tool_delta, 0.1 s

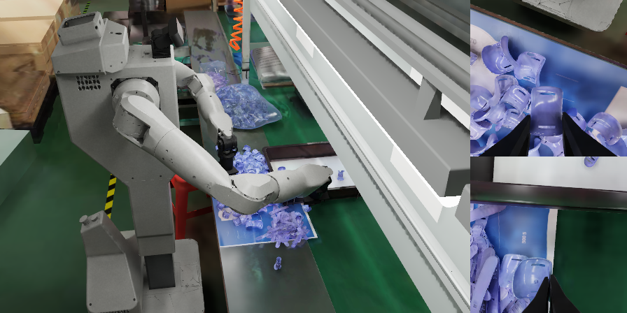R 305 1226 1449, -8 93 37, 98 0 22, 2. L -42 1227 1579, -5 100 -3, -47 1 88, 27. Camera 1304, 0 56 83, 100 0 0

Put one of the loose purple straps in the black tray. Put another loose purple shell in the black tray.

R500501498500500501498 L500500500500500500485
